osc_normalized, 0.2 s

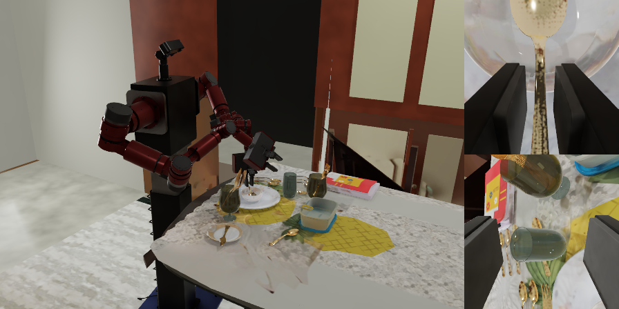R 557 -51 208, 64 42 -65, -18 -74 -65, 46. L 414 10 69, 5 -7 -100, -80 -61 0, 15. Camera 937 -1680 859, -32 88 -34, 94 34 0

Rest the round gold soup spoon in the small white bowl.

[0.000, 0.000, 0.000, 0.000, 0.000, 0.000, -0.17, -0.004, 0.009, 0.047, 0.000, 0.000, 0.000, 0.64]
